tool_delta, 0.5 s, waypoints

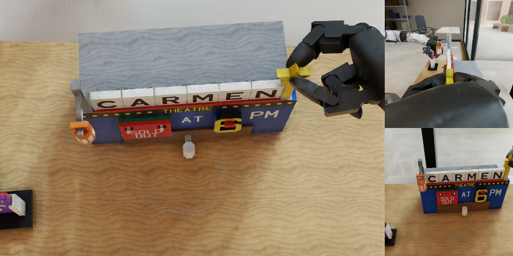R 114 618 259, -99 9 -7, -7 0 100, 9, tips -25 73 122, -24 89 121, -58 39 54. L -266 745 138, 81 58 4, -7 3 100, 17, tips 12 70 124, 12 88 123, 46 35 50. Camera 880, 0 95 31, 100 0 0

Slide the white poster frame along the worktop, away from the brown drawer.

R500500500500500500491t500500500i500500500 L503504497499500502493
